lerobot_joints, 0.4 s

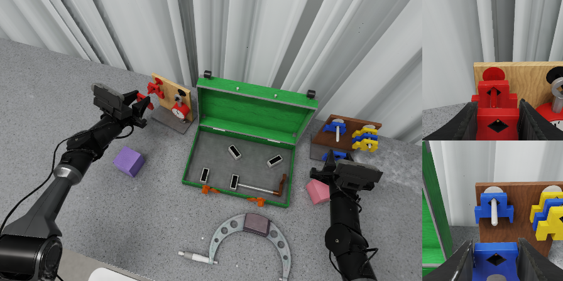R joints 10 98 -66 37 -17 -30, 520 -223 165, 97 6 -25, 6 -100 0, 36. L joints 11 104 -75 74 -27 -68, 535 336 176, 94 -25 -24, -25 -97 -1, 35. Camera 156 12 807, 43 13 -89, 29 -96 0
{"right_j1.pos": 10.5, "right_j2.pos": 97.7, "right_j3.pos": -66.0, "right_j4.pos": 36.9, "right_j5.pos": -16.7, "right_j6.pos": -30.2, "right_grip.pos": 36, "left_j1.pos": 11.2, "left_j2.pos": 104.0, "left_j3.pos": -75.3, "left_j4.pos": 74.5, "left_j5.pos": -26.9, "left_j6.pos": -68.3, "left_grip.pos": 35}

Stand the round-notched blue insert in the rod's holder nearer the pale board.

{"right_j1.pos": 10.5, "right_j2.pos": 97.7, "right_j3.pos": -66.0, "right_j4.pos": 36.9, "right_j5.pos": -16.7, "right_j6.pos": -30.2, "right_grip.pos": 20, "left_j1.pos": 10.9, "left_j2.pos": 106.4, "left_j3.pos": -78.2, "left_j4.pos": 75.5, "left_j5.pos": -25.9, "left_j6.pos": -69.6, "left_grip.pos": 20}
